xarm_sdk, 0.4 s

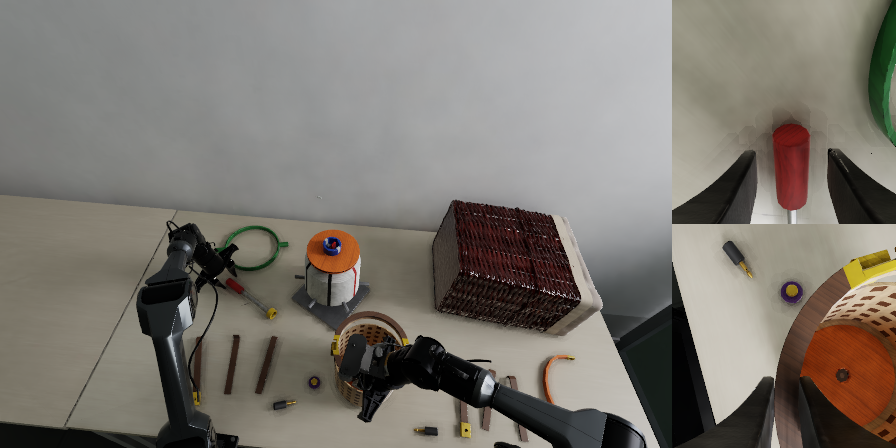R 139 -22 188, 14 40 -91, 95 -32 0, 13. L 452 369 35, 6 -28 -96, 83 -53 20, 39. Camera -111 36 962, 66 2 -75, 6 -100 3
right.set_servo_cartesian([139.5, -22.3, 187.5, -180.0, -25.1, 71.3])
right.set_gripper_position(108)
left.set_servo_cartesian([451.5, 369.4, 35.4, 168.0, 11.3, 55.1])
left.set_gripper_position(336)

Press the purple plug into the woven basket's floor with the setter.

right.set_servo_cartesian([140.4, -22.0, 175.9, -179.8, -24.9, 71.1])
right.set_gripper_position(0)
left.set_servo_cartesian([451.5, 369.4, 35.5, 167.9, 11.2, 55.1])
left.set_gripper_position(339)
